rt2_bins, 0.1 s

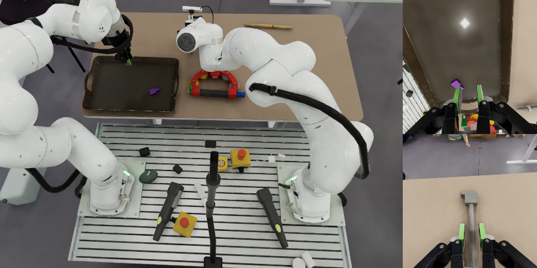R 681 96 28, 76 -1 -65, -1 -100 0, 26. L 415 337 151, 0 -9 -100, 100 -6 0, 29. Camera -313 9 1073, 41 2 -91, 4 -100 -1

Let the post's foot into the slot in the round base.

0 128 128 126 128 128 128 179 128 128 128 128 128 128 170
